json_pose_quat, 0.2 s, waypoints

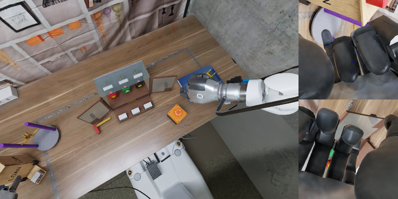R 482 -262 253, 65 -36 -67, -48 -88 -1, 42, tips -53 -133 240, -50 -187 240, -11 -127 172, 11 -127 167, 23 -134 139. L 470 549 152, 46 43 -77, 83 -51 22, 51, tips -78 135 221, -77 198 222, -32 148 128, -13 151 125, 2 166 111. Camera 351 12 776, 29 -16 -94, -47 -88 0
{"right": {"position": [0.482, -0.262, 0.253], "rotation": [0.099, 0.885, -0.229, 0.393], "gripper": 0.042, "thumb": [-0.053, -0.133, 0.240], "index": [-0.050, -0.187, 0.240], "middle": [-0.011, -0.127, 0.172], "ring": [0.011, -0.127, 0.167], "little": [0.023, -0.134, 0.139]}, "left": {"position": [0.470, 0.549, 0.152], "rotation": [0.068, -0.803, -0.492, -0.330], "gripper": 0.051, "thumb": [-0.078, 0.135, 0.221], "index": [-0.077, 0.198, 0.222], "middle": [-0.032, 0.148, 0.128], "ring": [-0.013, 0.151, 0.125], "little": [0.002, 0.166, 0.111]}}

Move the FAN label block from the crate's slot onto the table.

{"right": {"position": [0.482, -0.261, 0.254], "gripper": 0.044, "index": [-0.050, -0.186, 0.240]}, "left": {"position": [0.467, 0.542, 0.126], "rotation": [0.092, -0.824, -0.421, -0.368], "gripper": 0.054}}
